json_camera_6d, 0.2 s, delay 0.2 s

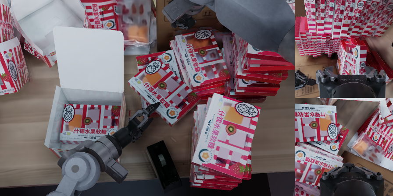R 78 -220 1086, -16 14 98, -62 -78 0, 0. L 25 42 1065, 66 -49 56, -23 58 78, 84. Camera 1191, 0 -39 -92
{"right": {"position": [0.078, -0.220, 1.086], "rotation": [-0.766, 0.606, -0.214, -0.621, -0.784, 0.004], "gripper": 0.000}, "left": {"position": [0.025, 0.042, 1.065], "rotation": [0.710, 0.650, -0.271, -0.233, 0.580, 0.781], "gripper": 0.084}}

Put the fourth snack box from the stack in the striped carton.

{"right": {"position": [0.074, -0.222, 1.083], "rotation": [-0.764, 0.606, -0.220, -0.621, -0.784, -0.004], "gripper": 0.000}, "left": {"position": [0.027, 0.046, 1.089], "rotation": [0.713, 0.645, -0.276, -0.237, 0.592, 0.770], "gripper": 0.085}}
